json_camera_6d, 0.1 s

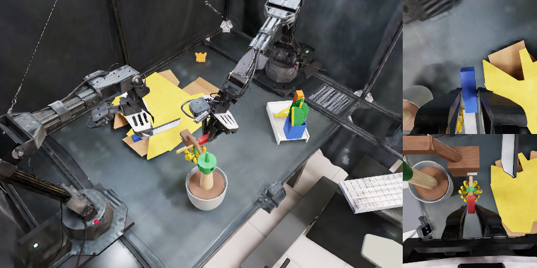R 19 8 994, -40 73 56, -49 -68 54, 17. L -171 0 927, -1 63 78, -38 -72 58, 18. Camera 918, 0 -63 -78
{"right": {"position": [0.019, 0.008, 0.994], "rotation": [-0.779, 0.056, -0.625, -0.486, -0.683, 0.545], "gripper": 0.017}, "left": {"position": [-0.171, 0.000, 0.927], "rotation": [-0.923, 0.290, -0.252, -0.384, -0.722, 0.576], "gripper": 0.018}}

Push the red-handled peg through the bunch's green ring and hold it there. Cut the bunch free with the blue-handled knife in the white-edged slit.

{"right": {"position": [0.042, -0.022, 1.004], "rotation": [-0.723, 0.109, -0.682, -0.578, -0.636, 0.511], "gripper": 0.000}, "left": {"position": [-0.181, 0.016, 0.940], "rotation": [-0.968, 0.181, -0.177, -0.252, -0.752, 0.609], "gripper": 0.000}}
